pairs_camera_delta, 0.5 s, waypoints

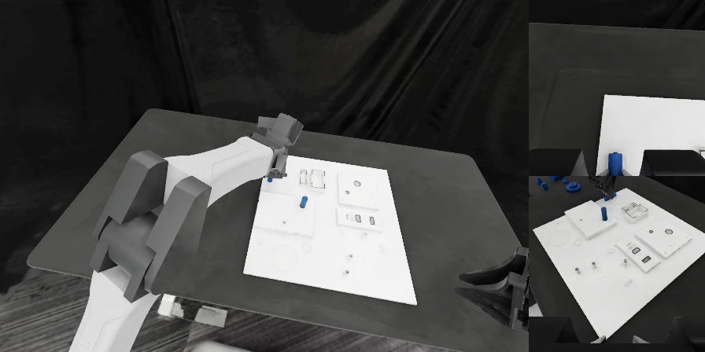R 367 202 414, -58 -12 80, 74 -50 46, 30. L 18 -6 676, 3 -6 100, 99 11 -2, 12. Camera 548, 5 -61 -79

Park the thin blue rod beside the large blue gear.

R: position x=+0 y=+0 z=+0 rotation rx=+0.0 ry=+0.1 rz=-0.1 | L: position x=-14 y=-21 z=-54 rotation rx=-0.4 ry=-0.2 rz=+0.1 grip=-12
